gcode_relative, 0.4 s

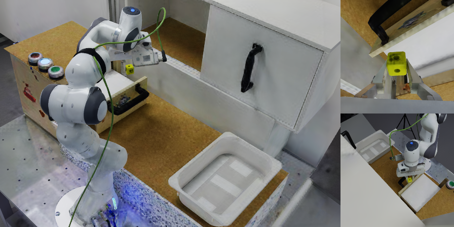R 387 203 271, 14 20 -97, -84 55 -1, 35. Camera -630 -853 1284, 59 47 -66, 65 -76 5

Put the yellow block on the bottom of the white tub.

G91 G1 X-6.2 Y-56.8 Z-13.1 A-0.6 B0.4 C4.3 S0.0
